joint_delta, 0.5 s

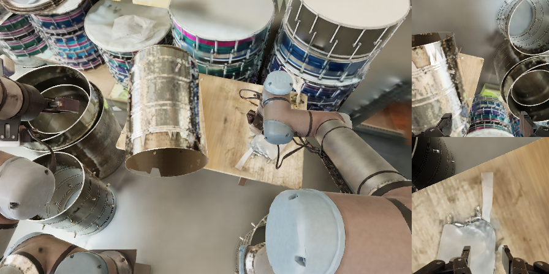R joints 85 -86 120 -128 -92 33, 481 -227 123, 6 -5 -100, 61 79 0, 44. L joints 71 -127 113 -103 -81 -16, 373 360 433, 49 -1 -87, 1 100 -1, 87. Camera 4 -4 954, 48 -1 -88, -1 -100 1

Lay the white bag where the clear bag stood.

R548473561503525550490 L500500500500500500501
